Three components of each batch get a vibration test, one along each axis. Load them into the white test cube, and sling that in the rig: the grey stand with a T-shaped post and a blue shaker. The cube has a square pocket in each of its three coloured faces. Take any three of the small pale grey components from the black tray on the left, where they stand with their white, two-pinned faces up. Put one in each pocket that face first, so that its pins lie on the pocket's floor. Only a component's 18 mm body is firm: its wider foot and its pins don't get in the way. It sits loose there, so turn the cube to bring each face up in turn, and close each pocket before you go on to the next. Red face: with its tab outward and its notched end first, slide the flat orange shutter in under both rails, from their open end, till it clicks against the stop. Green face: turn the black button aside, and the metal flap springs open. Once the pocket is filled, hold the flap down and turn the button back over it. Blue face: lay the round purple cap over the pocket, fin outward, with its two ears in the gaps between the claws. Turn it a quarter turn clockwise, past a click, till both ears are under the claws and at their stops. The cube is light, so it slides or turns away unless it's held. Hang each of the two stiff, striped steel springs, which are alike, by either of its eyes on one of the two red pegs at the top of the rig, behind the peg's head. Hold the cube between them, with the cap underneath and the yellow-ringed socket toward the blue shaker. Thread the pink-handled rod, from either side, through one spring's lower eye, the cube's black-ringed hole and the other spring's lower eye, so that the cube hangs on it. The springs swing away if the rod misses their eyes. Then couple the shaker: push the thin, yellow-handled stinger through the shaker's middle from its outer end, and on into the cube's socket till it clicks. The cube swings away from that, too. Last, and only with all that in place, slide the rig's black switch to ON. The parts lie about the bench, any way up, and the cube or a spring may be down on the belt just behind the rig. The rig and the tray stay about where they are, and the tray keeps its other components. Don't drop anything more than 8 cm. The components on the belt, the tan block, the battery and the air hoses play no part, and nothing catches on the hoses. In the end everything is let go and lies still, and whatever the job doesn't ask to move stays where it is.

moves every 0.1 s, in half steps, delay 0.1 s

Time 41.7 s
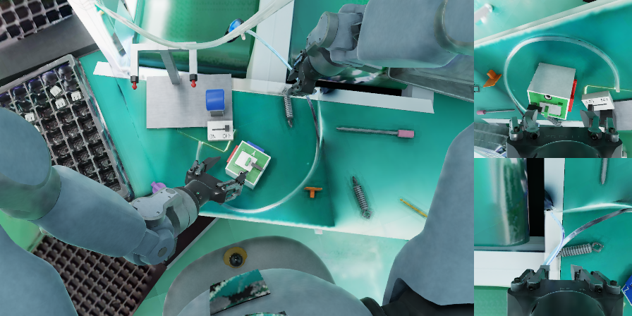C579 R531768345473596502488498401031e575614312 L499759299550571550416524549067e431623277

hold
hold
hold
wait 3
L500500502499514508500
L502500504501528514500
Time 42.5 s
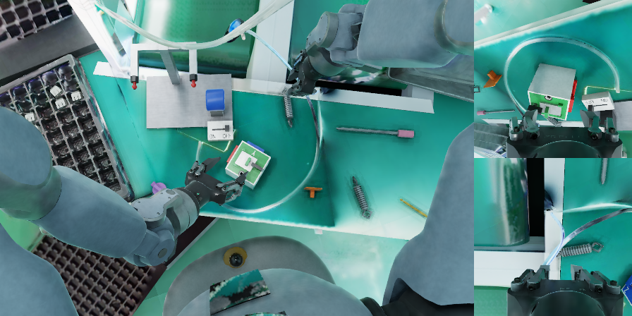C579 R531768345473596502488498401031e575614312 L500760298550572548417524551067e431622276

L498494518504532517500e494468483
L496496516502532516500e480474482
L498492522503530514508
L500492520505532515508
L500494518505532515510e489486489
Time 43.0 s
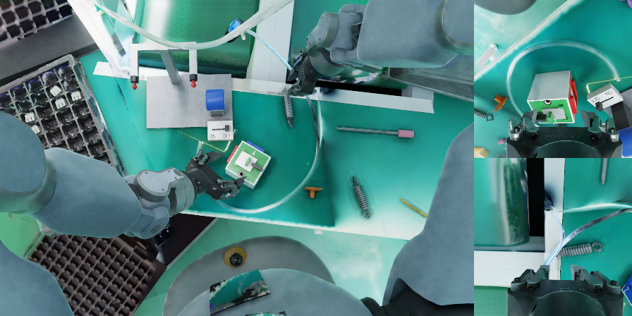C579 R531768345473596502488498401031e575614312 L500760299552579533434513574071e433614274

L496498516503532512506e473494487
L502494518503532508508
L500496518503534510506
L498496520503534510508e486498495
L496496520503532510506e471508493
